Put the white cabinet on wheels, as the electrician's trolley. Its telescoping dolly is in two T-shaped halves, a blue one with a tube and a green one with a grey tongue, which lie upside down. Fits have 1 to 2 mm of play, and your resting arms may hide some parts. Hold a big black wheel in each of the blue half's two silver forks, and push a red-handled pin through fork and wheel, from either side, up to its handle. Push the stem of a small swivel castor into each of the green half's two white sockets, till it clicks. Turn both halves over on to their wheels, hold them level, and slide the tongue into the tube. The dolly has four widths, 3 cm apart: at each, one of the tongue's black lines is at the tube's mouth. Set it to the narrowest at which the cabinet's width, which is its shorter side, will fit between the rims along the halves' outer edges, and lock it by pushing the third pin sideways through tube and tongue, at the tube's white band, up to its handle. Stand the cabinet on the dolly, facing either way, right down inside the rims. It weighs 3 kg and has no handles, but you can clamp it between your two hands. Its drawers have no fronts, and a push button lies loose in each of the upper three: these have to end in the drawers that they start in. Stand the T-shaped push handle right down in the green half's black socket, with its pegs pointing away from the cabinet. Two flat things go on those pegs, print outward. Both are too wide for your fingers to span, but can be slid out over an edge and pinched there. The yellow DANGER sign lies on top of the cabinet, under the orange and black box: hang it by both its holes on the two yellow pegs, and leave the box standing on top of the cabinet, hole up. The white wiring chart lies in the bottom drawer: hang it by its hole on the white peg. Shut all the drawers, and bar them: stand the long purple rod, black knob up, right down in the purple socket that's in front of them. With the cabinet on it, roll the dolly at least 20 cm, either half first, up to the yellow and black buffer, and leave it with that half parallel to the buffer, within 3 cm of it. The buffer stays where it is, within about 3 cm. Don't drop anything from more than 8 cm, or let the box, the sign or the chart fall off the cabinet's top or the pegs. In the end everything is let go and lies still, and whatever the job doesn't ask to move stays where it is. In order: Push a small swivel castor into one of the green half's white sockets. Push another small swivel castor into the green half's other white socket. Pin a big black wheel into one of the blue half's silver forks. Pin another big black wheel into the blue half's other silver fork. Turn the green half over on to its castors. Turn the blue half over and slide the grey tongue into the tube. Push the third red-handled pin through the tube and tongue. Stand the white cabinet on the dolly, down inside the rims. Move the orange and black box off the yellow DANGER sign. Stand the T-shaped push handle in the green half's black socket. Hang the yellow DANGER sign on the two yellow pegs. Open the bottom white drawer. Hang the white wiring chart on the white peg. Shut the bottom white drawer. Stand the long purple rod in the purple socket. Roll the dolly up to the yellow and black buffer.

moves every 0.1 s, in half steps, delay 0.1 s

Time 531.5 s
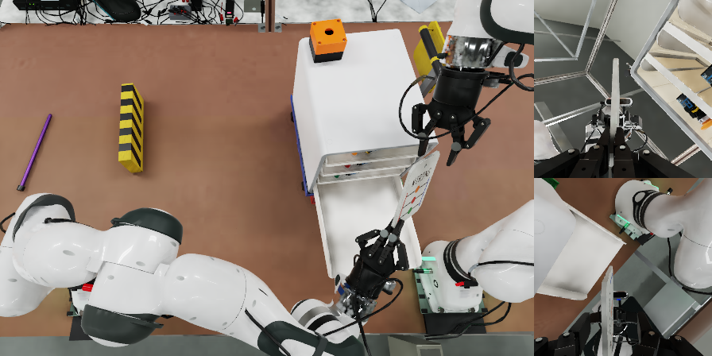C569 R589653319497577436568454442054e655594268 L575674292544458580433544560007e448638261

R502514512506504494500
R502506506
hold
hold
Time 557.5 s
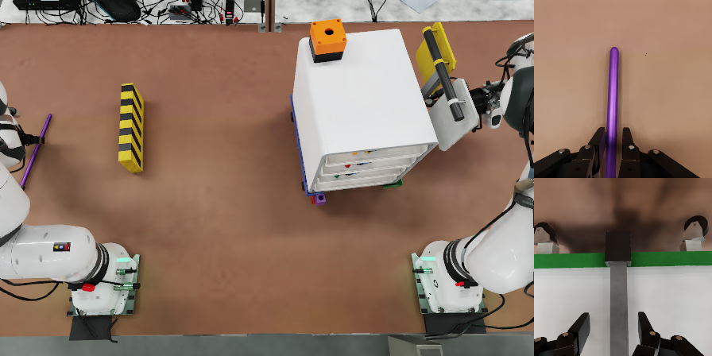C569 R617716384407534488512500401055e630610327 L296757386504592540600500491017e362610325

L500500500
L500500500
hold
L502500498500500500514
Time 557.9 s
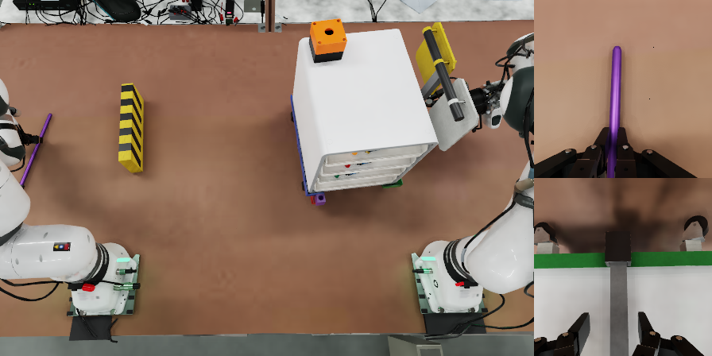C569 R617716384407534488512500401055e630610327 L295758386503592540600500491012e362611326

hold
hold
L502500498500500500492
L502498498500500500486
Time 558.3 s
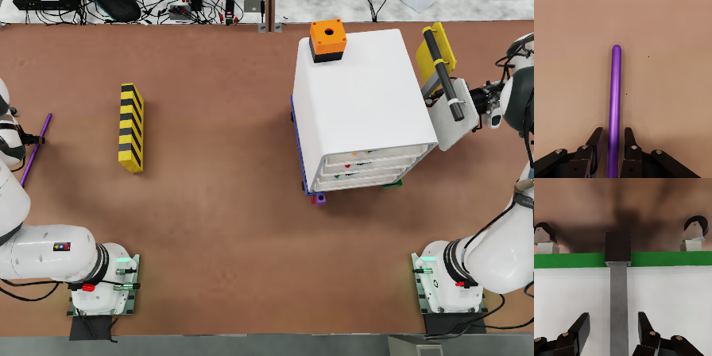C569 R617716384407534488512500401055e630610327 L295758386503592540600500491026e362611326

L502496500500500500487
L502496500
L502496500
L502466500500500500488
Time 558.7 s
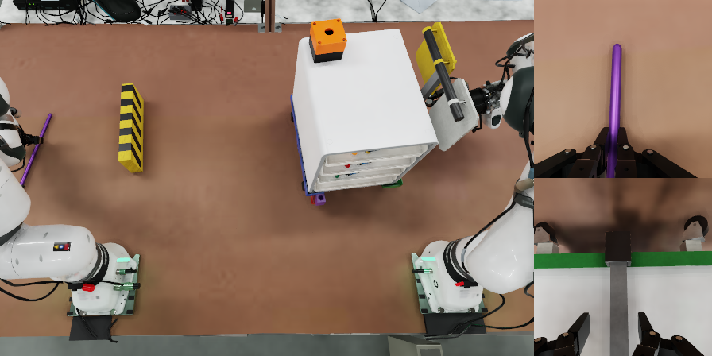C569 R617716384407534488512500401055e630610327 L295758386503592539600500491013e362611326

L502438500500500500487
L518396502500500500488
L536362504
L578340505
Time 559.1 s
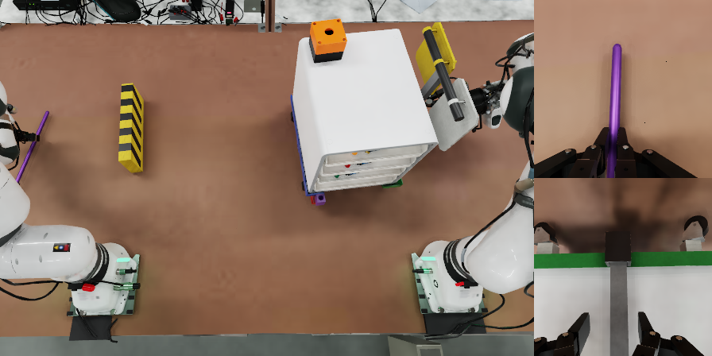C569 R617716384407534488512500401055e630610327 L294752387503592538599501490012e363609322

L618334501
L646344497506498496490
L624388491508500494490
L624400489510500492490
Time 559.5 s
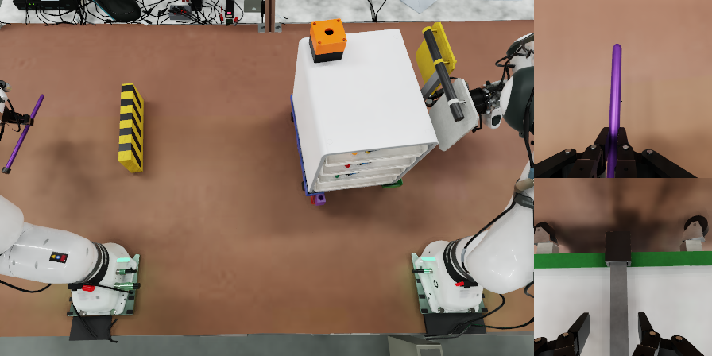C569 R617716384407534488512500401055e630610327 L305731391501593536600503491012e367597304

L588430485508500494490
L602416491506498496490
L624396501508500498490
L646380503512510504490
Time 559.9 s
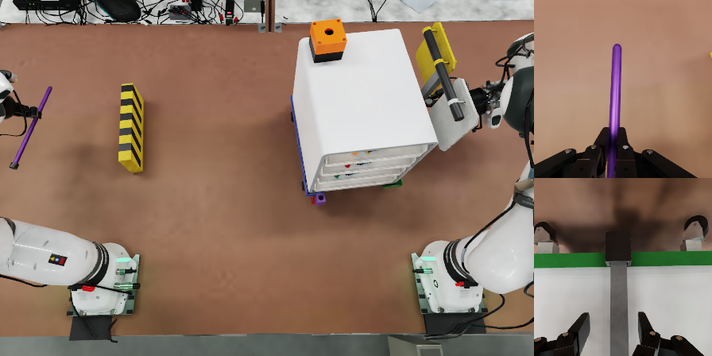C569 R617716384407534488512500401055e630610327 L318721390503593536600500491012e364593284

L656370499516520508490
L658370487516530512490
L656376479516536516490
L656382475516538520490
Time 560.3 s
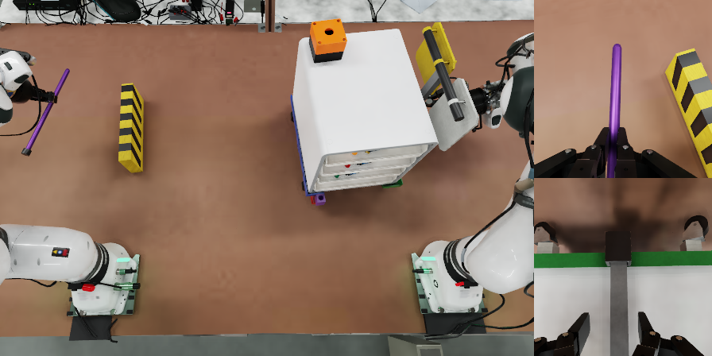C569 R617716384407534488512500401055e630610327 L341704394503591541598506480012e367592266

L654388473516540524490
L654396471518544528490
L654402469518546532490
L656408467520548534490
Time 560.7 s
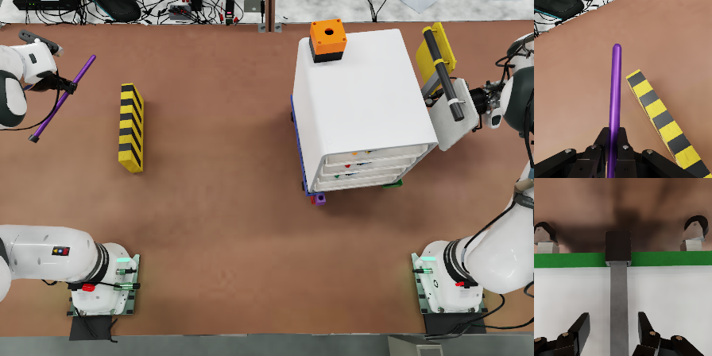C569 R617716384407534488512500401055e630610327 L366688394503588548590519460012e371595251

L658412465520550536490
L660416463520552538490
L660418461520554542490e479532436
L660422457520556546490e476528448
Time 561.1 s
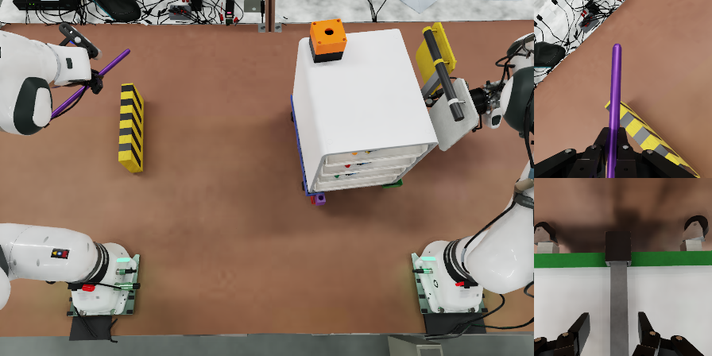C569 R617716384407534488512500401055e630610327 L391676391501584555571538440012e372599241

L660424457522556548490
L660428457522556550490
L660430457524556554490
L658436455523556558490
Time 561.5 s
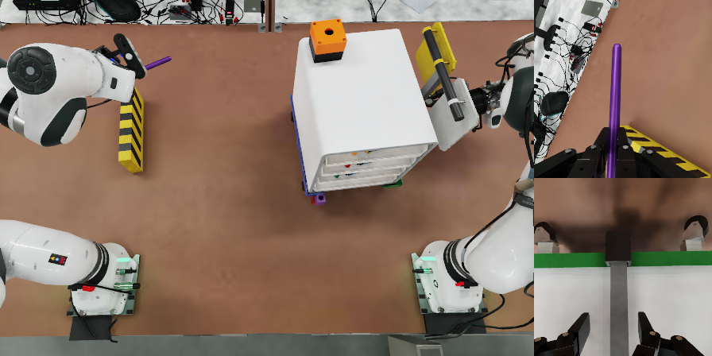C569 R617716384407534488512500401055e630610327 L417667385500578562538557428012e371601236

L658440455523556560490
L660448451521556564490
L662458451519556566490
L668470450519554566490
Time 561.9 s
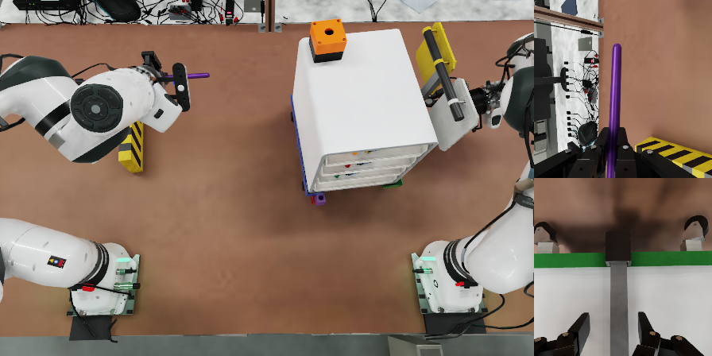C569 R617716384407534488512500401055e630610327 L441661376497570571497571430012e374602235

L670480450517554568490
L672490448515552568490
L673494446515550570490
L671502444515548570490
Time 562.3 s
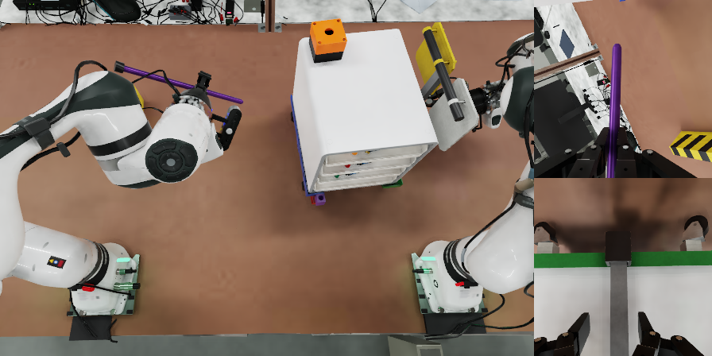C569 R617716384407534488512500401055e630610327 L466659365494561579454568443012e380600238

L671506442515546570490e567464617
L669516440513542568490e575464645
L667524438511540566490
L628516461506528544490
